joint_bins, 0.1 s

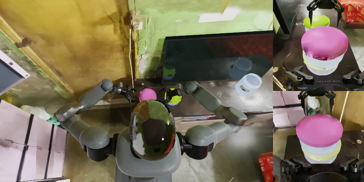R joints -23 36 -40 81 31 -1 -52, 455 -140 115, 8 76 -65, 100 -9 2, 102. L joints 22 -43 40 -80 -31 8 52, 463 43 117, 1 -76 -64, -100 -1 0, 102. Camera -121 40 1343, 46 1 -89, -2 -100 -2

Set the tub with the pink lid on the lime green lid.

127 133 127 127 126 126 132 255 129 123 129 130 129 129 125 255
